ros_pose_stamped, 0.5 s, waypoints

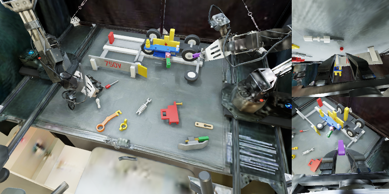R 54 -241 212, 50 51 -70, 71 -70 -1, 21. L -82 185 45, 54 -36 -76, 55 84 -1, 32. Camera -563 -161 708, 57 15 -81, 25 -97 -1
right_pose: {position: {x: 0.0541, y: -0.2413, z: 0.2122}, orientation: {x: -0.852, y: -0.354, z: -0.356, w: 0.152}}
right_gripper: {position: 0.0210}
left_pose: {position: {x: -0.0819, y: 0.1848, z: 0.0446}, orientation: {x: 0.267, y: 0.900, z: -0.101, w: 0.328}}
left_gripper: {position: 0.0324}

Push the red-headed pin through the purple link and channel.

right_pose: {position: {x: 0.0545, y: -0.2415, z: 0.2093}, orientation: {x: -0.852, y: -0.355, z: -0.357, w: 0.147}}
right_gripper: {position: 0.0052}
left_pose: {position: {x: -0.0533, y: 0.1912, z: 0.0100}, orientation: {x: 0.270, y: 0.899, z: -0.068, w: 0.339}}
left_gripper: {position: 0.0313}
